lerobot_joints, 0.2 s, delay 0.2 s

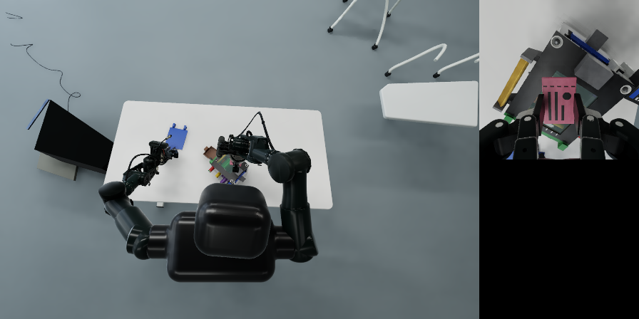R joints 118 2 -40 75 -80 35 28, 360 -32 191, 8 9 -99, -99 12 -7, 33. L joints -41 31 -12 -55 92 -8 5, 478 332 21, 60 -10 -79, -18 -98 0, 24. Camera 10 -45 1283, 31 0 -95, 2 -100 1
{"right_j1.pos": 118.4, "right_j2.pos": 2.3, "right_j3.pos": -40.4, "right_j4.pos": 75.2, "right_j5.pos": -79.8, "right_j6.pos": 34.7, "right_j7.pos": 28.0, "right_grip.pos": 37, "left_j1.pos": -41.4, "left_j2.pos": 31.2, "left_j3.pos": -12.4, "left_j4.pos": -55.4, "left_j5.pos": 92.0, "left_j6.pos": -8.3, "left_j7.pos": 4.5, "left_grip.pos": 27}

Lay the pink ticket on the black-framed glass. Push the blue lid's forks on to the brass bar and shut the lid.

{"right_j1.pos": 115.5, "right_j2.pos": 4.7, "right_j3.pos": -36.9, "right_j4.pos": 70.7, "right_j5.pos": -78.2, "right_j6.pos": 38.5, "right_j7.pos": 25.9, "right_grip.pos": 32, "left_j1.pos": -41.4, "left_j2.pos": 31.2, "left_j3.pos": -12.4, "left_j4.pos": -55.4, "left_j5.pos": 92.0, "left_j6.pos": -8.3, "left_j7.pos": 4.5, "left_grip.pos": 0}
